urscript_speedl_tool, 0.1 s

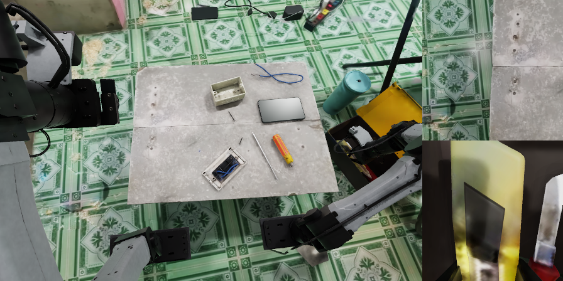R 599 852 208, -7 100 1, 87 5 49, 35. L -203 370 179, -5 89 46, 100 1 8, 97. Camera 668, 4 95 29, 100 -4 0

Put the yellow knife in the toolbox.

speedl(in_tool([0.000, 0.000, 0.000, 0.00, 0.00, 0.00]), a=5) # right
rq_move(255) # right
speedl(in_tool([0.000, 0.000, 0.000, 0.00, 0.00, 0.00]), a=5) # left
rq_move(0) # left
